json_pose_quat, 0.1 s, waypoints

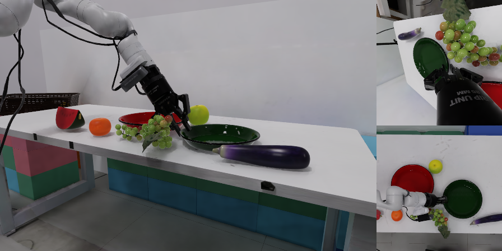R 507 -56 32, 33 -47 -82, -47 67 -58, 24. Camera 99 -639 203, 57 79 -22, 81 -59 0
{"arm": {"position": [0.507, -0.056, 0.032], "rotation": [0.092, -0.287, 0.909, -0.289], "gripper": 0.024}}

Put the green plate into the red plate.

{"arm": {"position": [0.508, -0.058, 0.027], "rotation": [0.092, -0.283, 0.910, -0.288]}}
